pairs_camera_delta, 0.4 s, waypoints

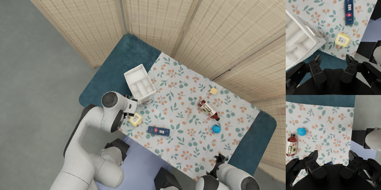R 378 385 871, 2 19 98, -52 84 -15, 85. L -94 79 977, 13 18 97, -22 96 -15, 69. Camera 1241, 0 -18 -98

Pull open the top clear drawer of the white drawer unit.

L: position x=-60 y=-63 z=+71 rotation rx=+0.2 ry=+4.8 rz=-24.9 grip=-24
